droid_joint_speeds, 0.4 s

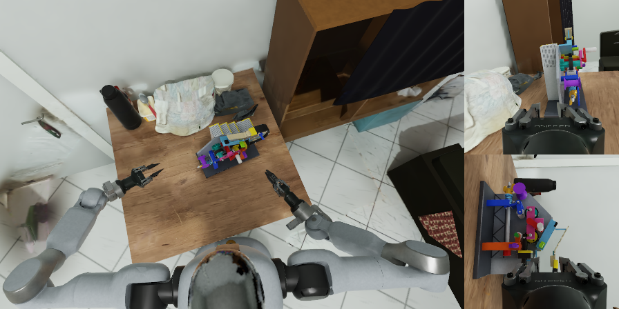R joints -83 2 -12 126 -34 -14 44, 381 -185 214, 82 58 1, -1 0 100, 33. L joints 67 -3 6 -91 -66 -30 42, 461 289 173, 51 -82 -25, -86 -49 -13, 30. Camera 78 -21 1264, 36 -2 -93, -8 -100 -1

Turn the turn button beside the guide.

[0.21, 0.26, 0.11, -0.25, -0.35, -0.02, -0.30, 0.66, 0.00, 0.00, 0.00, 0.00, 0.00, 0.00, 0.00, 0.71]
